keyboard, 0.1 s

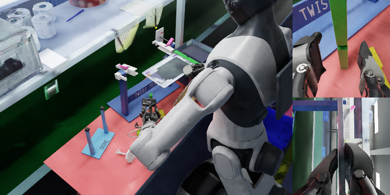R 186 843 1043, -98 0 -17, 0 -100 0, 7. L 23 1035 996, 1 16 99, 100 6 -2, 45. Camera 1140, 0 69 72, 100 0 0

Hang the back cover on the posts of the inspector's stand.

R> x7 L> s2
